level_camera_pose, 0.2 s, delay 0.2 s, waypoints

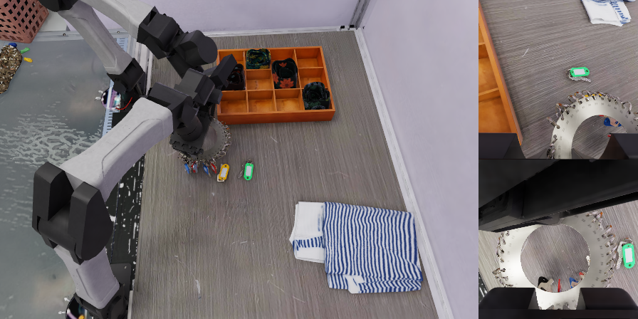R -120 723 377, 7 96 27, 94 2 -33, 11. L -88 734 500, 49 79 -37, -34 -23 -91, 27. Camera 832, 0 89 45, 100 0 0
R470681344507596527594502467011 L478683375549579463466477409027

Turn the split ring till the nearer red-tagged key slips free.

R470682342507597522595500468011 L479684378551580469471482406000
